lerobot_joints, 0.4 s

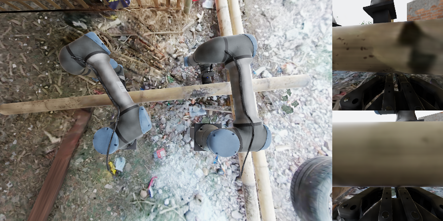R joints -83 -178 -72 -118 92 181, 295 -338 138, -99 -9 14, -10 99 -3, 9. L joints -58 -178 -78 -111 109 179, 249 351 121, -97 -23 10, -24 97 -3, 9. Camera 88 -20 1159, 9 2 -100, 1 -100 -2
{"right_j1.pos": -82.7, "right_j2.pos": -178.2, "right_j3.pos": -71.7, "right_j4.pos": -118.2, "right_j5.pos": 91.8, "right_j6.pos": 180.8, "right_grip.pos": 10, "left_j1.pos": -57.8, "left_j2.pos": -177.7, "left_j3.pos": -77.6, "left_j4.pos": -111.1, "left_j5.pos": 108.6, "left_j6.pos": 179.0, "left_grip.pos": 10}

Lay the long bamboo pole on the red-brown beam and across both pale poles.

{"right_j1.pos": -84.5, "right_j2.pos": -178.2, "right_j3.pos": -71.9, "right_j4.pos": -118.0, "right_j5.pos": 89.7, "right_j6.pos": 181.1, "right_grip.pos": 10, "left_j1.pos": -59.0, "left_j2.pos": -177.2, "left_j3.pos": -80.5, "left_j4.pos": -108.5, "left_j5.pos": 106.9, "left_j6.pos": 179.0, "left_grip.pos": 10}
